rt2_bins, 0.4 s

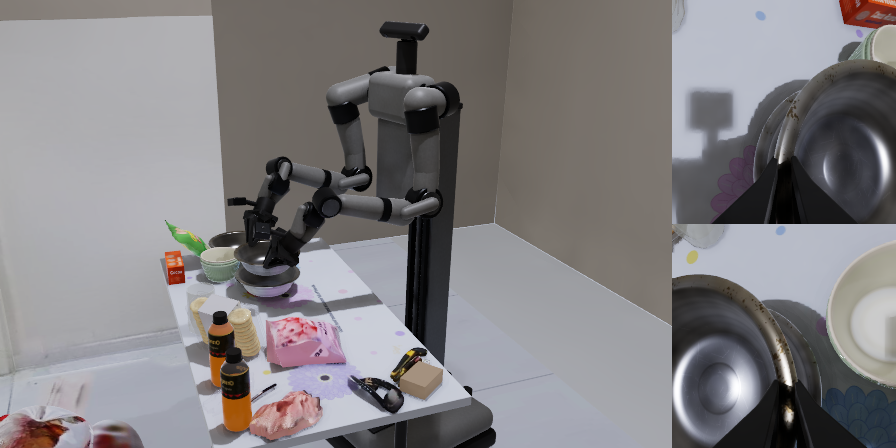R 497 -117 122, 57 27 -77, 4 -95 -31, 9. L 534 45 120, 42 -56 -71, -43 -81 39, 8. Base. Camera 1310 1482 828, -54 -77 -34, -82 57 0

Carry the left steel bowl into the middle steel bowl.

0 127 123 128 128 128 124 255 130 121 128 127 127 123 255 128 128 128
